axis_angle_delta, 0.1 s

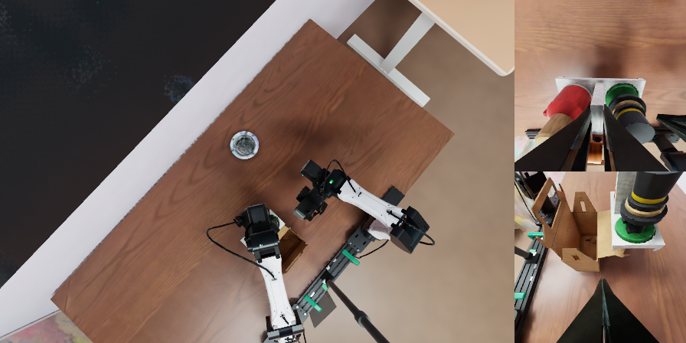R 255 -104 168, -1 76 -65, 100 0 -2, 0. L 321 33 223, 9 -2 -100, -5 -100 2, 13. Camera 358 -5 1345, 10 -9 -99, -75 -66 -1

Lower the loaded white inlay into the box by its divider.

right position: 0.0 0.0 0.0; rotation: 0.92 0.39 0.03 0.1
left position: -1.3 0.3 -0.8; rotation: 0.62 0.72 0.32 3.1; gripper: 0.0
